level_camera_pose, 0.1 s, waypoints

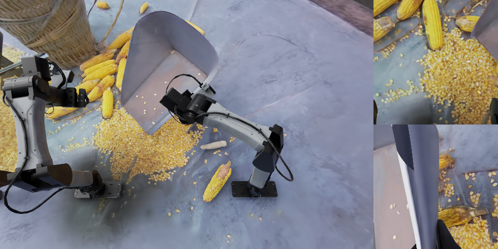R 32 680 478, 12 59 80, 70 53 -49, 4. L -425 650 443, 0 89 46, 100 0 0, 98. Camera 972, 1 89 46, 100 -1 0
R508670370512559580570553451004 L394663361500589546600500500098

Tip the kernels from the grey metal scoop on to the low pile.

R504669372513553584575550457000
